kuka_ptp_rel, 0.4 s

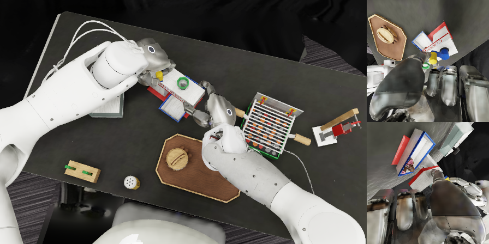R joints 78 -14 -28 71 -48 -39 -22, 559 103 102, 25 72 -64, -95 32 0, 59, tips -49 -67 203, -46 -140 202, -17 -80 100, 3 -81 93, 21 -87 83. L joints 74 -46 8 76 -114 28 5, 566 209 169, 0 0 -100, 95 -31 0, 15, tips -32 90 195, -32 115 196, -12 80 100, 7 81 93, 26 87 83. Camera 251 30 972, 25 9 -96, 33 -95 0

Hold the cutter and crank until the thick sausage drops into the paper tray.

R: PTP_REL {A1 -0.05, A2 -0.04, A3 -0.03, A4 -0.03, A5 -0.01, A6 -0.29, A7 -0.17}
R: GRIP(45.0)
L: PTP_REL {A1 0.79, A2 3.94, A3 -0.18, A4 -4.02, A5 -0.15, A6 0.28, A7 0.22}
L: GRIP(0.0)
